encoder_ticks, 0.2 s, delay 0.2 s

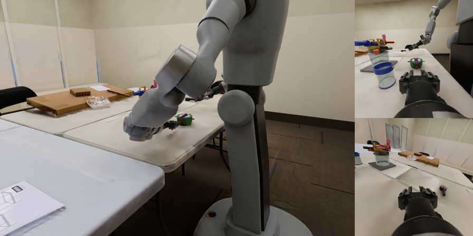R joints 18 11 -126 103 52 37 24, 395 -363 52, 84 32 -44, 44 -87 21, 32. L joints 73 -35 5 -87 -32 -26 54, 284 96 34, 7 -96 -26, -100 -7 0, 31. Camera -246 975 371, 49 -82 -29, -86 -51 0
2255,2172,614,3217,2642,2465,2325,32,2882,1648,2105,1054,1682,1750,2667,31

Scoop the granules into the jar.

2194,2188,648,3174,2688,2531,2339,32,2882,1648,2105,1054,1683,1750,2667,32
